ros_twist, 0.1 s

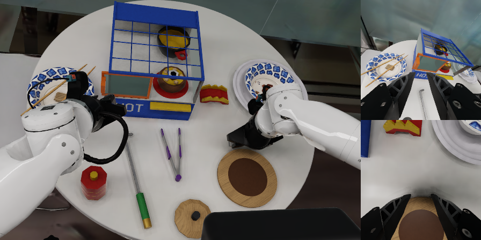R 421 -255 22, 23 0 -97, 0 -100 0, 45. L 469 130 191, 79 -27 -55, -10 -94 33, 24. Camera 5 141 856, 50 -23 -83, -13 -97 19

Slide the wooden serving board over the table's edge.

right_twist: {linear: {x: -0.018, y: -0.004, z: -0.005}, angular: {x: 0.00, y: 0.00, z: 0.00}}
right_gripper: {position: 0.045}
left_twist: {linear: {x: -0.005, y: -0.009, z: 0.031}, angular: {x: -0.71, y: 0.09, z: -0.05}}
left_gripper: {position: 0.024}
